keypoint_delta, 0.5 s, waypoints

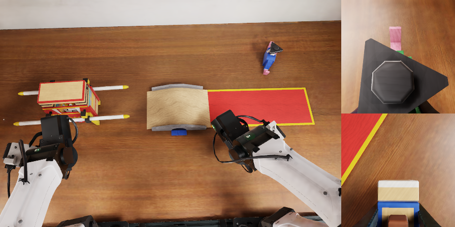R 246 717 172, 43 86 27, 54 0 -84, 31. L -375 694 117, -70 71 3, 6 1 100, 30. Camera 793, 0 93 36, 100 0 0

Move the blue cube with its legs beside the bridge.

R502516500508504473475504526 L500500500498500470501500530
